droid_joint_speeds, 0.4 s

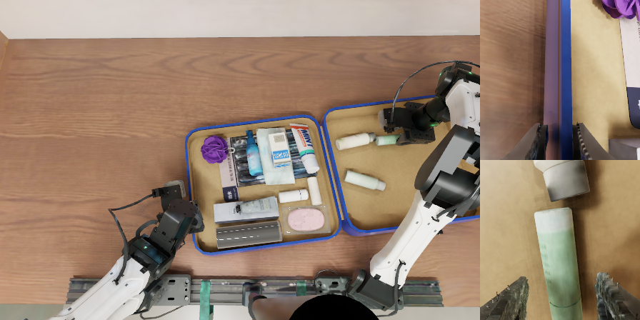R joints -24 134 109 -69 -11 -114, 405 -399 51, 0 20 -98, 100 -3 -1, 44. L joints -35 50 7 -7 -12 -44, 206 160 44, 64 -16 -75, 13 -94 31, 15. Camera 18 16 914, 34 2 -94, 1 -100 -2

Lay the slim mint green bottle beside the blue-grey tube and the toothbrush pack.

[0.00, 0.05, 0.00, 0.05, 0.00, 0.00, 0.53, 0.00, 0.00, 0.00, 0.00, 0.00, 0.00, 0.92]
